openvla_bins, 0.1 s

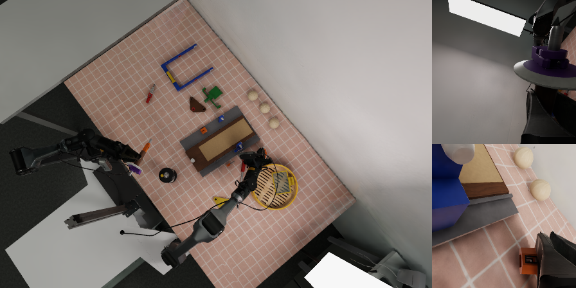R 223 32 1357, 38 -68 62, 81 -8 -59, 8. L -304 58 1080, 92 36 -16, -3 47 88, 20. Camera 1400, 0 -14 -99

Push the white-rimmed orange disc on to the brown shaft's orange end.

128 127 125 128 128 128 0 128 128 128 128 128 128 0
